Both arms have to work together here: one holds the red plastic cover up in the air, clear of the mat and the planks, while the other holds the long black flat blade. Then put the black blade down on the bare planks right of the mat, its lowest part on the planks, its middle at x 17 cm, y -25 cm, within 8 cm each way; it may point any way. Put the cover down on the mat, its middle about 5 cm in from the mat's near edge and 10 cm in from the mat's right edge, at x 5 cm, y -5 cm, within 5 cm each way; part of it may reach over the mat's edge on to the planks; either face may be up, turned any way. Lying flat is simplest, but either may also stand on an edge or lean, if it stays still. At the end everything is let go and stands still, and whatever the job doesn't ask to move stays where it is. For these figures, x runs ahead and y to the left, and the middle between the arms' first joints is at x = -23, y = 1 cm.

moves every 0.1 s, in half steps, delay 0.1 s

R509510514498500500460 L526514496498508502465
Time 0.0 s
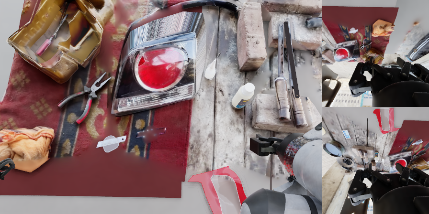C572 R567698295501590543400501501089e550647149 L389694302502588548400501503089e397648152

R517518529494500501460 L554528492497516505465
R525526542492500500460 L578540491495524505468
R526522544494500499460 L572532493495522505478
R529520551491498498461 L576532492497524505489
R535518556491498498470 L580534491497524505500
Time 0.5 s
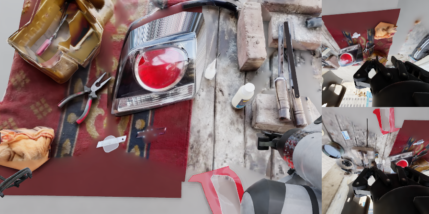C572 R568703299500592539400500502049e551642155 L399700300504590544401498513053e394648152

R538518561491498498480 L590538491497528505500
R534514554493498497489 L574532492497522505500
R536516554493498497500 L574534494497524505500
R537518555493498497500 L579536495495524505500
R537520559491498496500 L589542495495528505500
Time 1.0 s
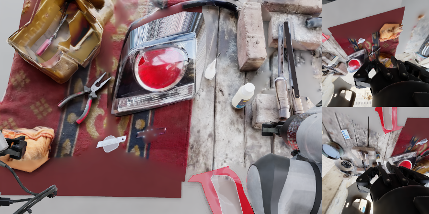C572 R572708306500594535400499502028e552634166 L412707298506591540404495527053e389647153

R532514552493496497500 L575534496495522503500
R533516556493496495500 L575536496495524503500
R535516558493496497500 L579538497495524505500
R536520562493496497500 L589542495493528506500
R530516555493496497500 L575536496495522505500
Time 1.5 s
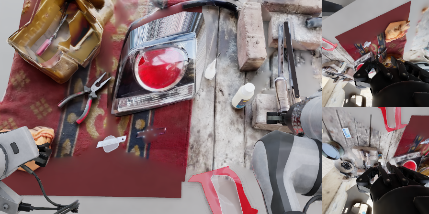C572 R577712313500595530400499502028e554628178 L426714296509593536409492542053e385643159

R529518557493496497500 L577538498493522506500
R529518559493498497500 L581540497493524506500
R532520565493498497500 L591544495493528506500
R528516555494498499500 L577534498493522504500
R529518557494496499500 L579536497493524504500
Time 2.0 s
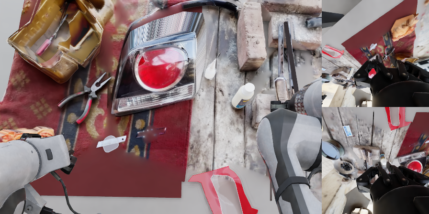C572 R581716319501597525400500503028e555624190 L438720294510594532416490553053e384638166

R530518561494496499500 L584534498493524504500
R531520565494496499500 L594538498493528506500
R525516558 L580530499493522504500
R523518558494498501500 L584534500493524506500
R523520560495498503500 L588536499491524506500
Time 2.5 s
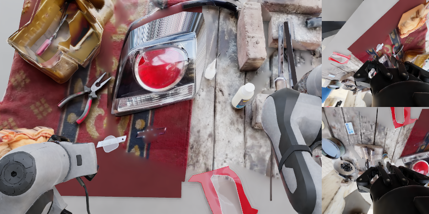C572 R586721326502598520400501502028e557622202 L450727292510596527425490565053e386631177

R526522564495498503500 L598540497491528506500
R523516557495498503500 L584534498491522504500
R523518558494498501500 L586536500491524504500
R523520558492498502500 L588538499491524504500
R525522560492498502500 L598542497491528504500
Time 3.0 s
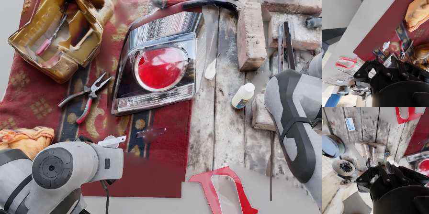C572 R591726335502599516400501502028e558623216 L464735291510597522436489576053e392625190

R521516551493498504500 L584536498493522504500
R524518552491496504500 L587538497493524504500
R524518554490496502500 L589540497491524506500
R527520558490498502500 L598542497491528506500
R521516551492498502500 L584536500493522506500
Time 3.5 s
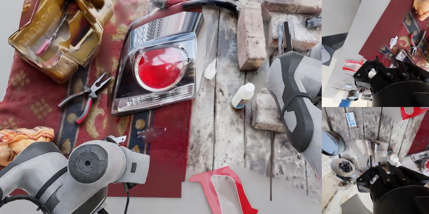C572 R595731342501599512400501502028e559625228 L478742288509598516448491585053e400623203

R521518551490498502500 L584538502493524506500
R524518552491498504500 L586540502493526506500
R526520556491498504500 L594544500493528508500
R525516550493498504500 L582536501495524505500
R528518551490498502500 L586540500495524505500
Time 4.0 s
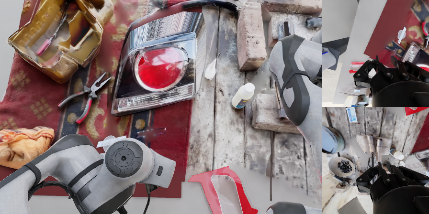C572 R598735350501600507400501502028e559628239 L492748286507599511461493592053e410623215

R530520553490498502500 L588542501493526506500
R533522556490498502500 L596544500493528508500
R527518549493498504500 L580538501495524505500
R527520549491498504500 L582540499493524508500
R528520551489498505500 L584542498493526508500
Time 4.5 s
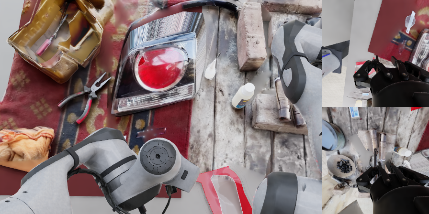C572 R603740356501600502400501502028e561634250 L505756285506600507475495597053e419626227

R528522555486498503500 L591544497492528510500
R525518548488498503500 L577536498492524508500
R524536554491498504500 L575542498492528510500
R524548554495498505500 L571546499492530510500
R520542547 L557538500494526510500
